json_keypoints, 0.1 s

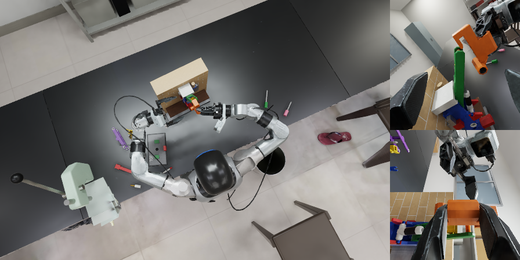R 270 -53 295, 42 91 -1, 1 0 100, 30. L 314 19 300, -7 -100 7, -82 2 -57, 82. Camera 17 69 1189, 20 -8 -98, -41 -91 -1
{"right": {"points": [218.8, -162.1, 295.7, 269.6, -53.5, 270.1, 270.0, -53.4, 320.0]}, "left": {"points": [321.9, 138.4, 292.2, 271.8, 19.9, 271.5, 355.5, 17.9, 328.9]}}

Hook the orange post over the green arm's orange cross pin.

{"right": {"points": [220.3, -164.2, 298.3, 272.7, -56.1, 279.4, 272.7, -56.2, 317.9]}, "left": {"points": [320.3, 136.1, 294.2, 268.9, 18.2, 272.8, 352.0, 15.5, 332.2]}}
